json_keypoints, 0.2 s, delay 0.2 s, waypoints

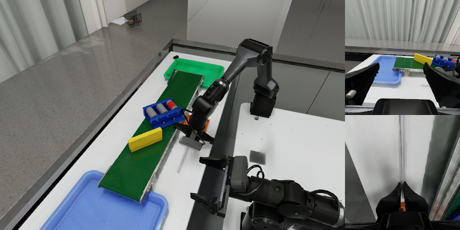R 262 34 16, 21 -4 -98, 98 -3 21, 5. L 178 284 197, 100 -2 -7, -2 -100 0, 100. Camera 152 588 683, 23 -70 -67, -95 -31 0
{"right": {"points": [236.9, 38.8, 133.2, 249.1, 34.6, 13.2, 273.9, 33.9, 18.4]}, "left": {"points": [58.8, 285.7, 205.7, 177.4, 223.6, 197.5, 179.5, 343.4, 196.9]}}

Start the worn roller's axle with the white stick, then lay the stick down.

{"right": {"points": [209.4, 33.7, 235.6, 230.6, 38.9, 117.1, 249.9, 37.9, 122.2]}, "left": {"points": [58.8, 285.7, 205.7, 177.4, 223.6, 197.6, 179.5, 343.4, 196.9]}}
